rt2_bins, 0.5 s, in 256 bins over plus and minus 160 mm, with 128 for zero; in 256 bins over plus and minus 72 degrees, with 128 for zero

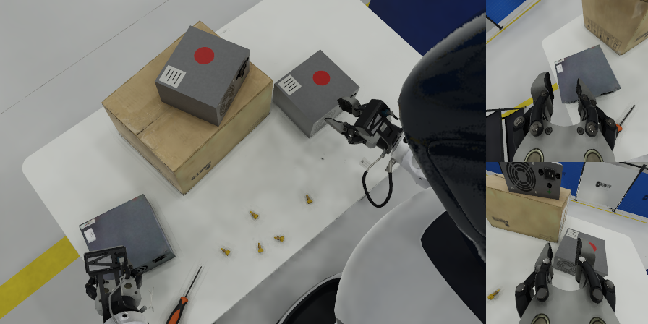R 367 -236 162, 97 21 -10, 23 -95 20, 41. L 426 322 172, 85 -26 -47, -42 -86 -28, 43. Camera 145 224 1082, 27 -23 -93, -66 -76 0

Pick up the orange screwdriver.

0 85 144 116 126 126 133 160 99 118 103 138 150 114 156
